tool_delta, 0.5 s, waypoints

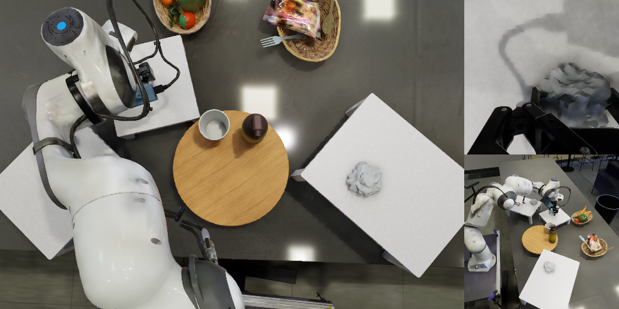R -268 816 242, 1 100 1, -95 1 -31, 75. Camera 899, -1 100 8, 100 1 0

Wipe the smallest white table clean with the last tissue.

R496445498499501501460
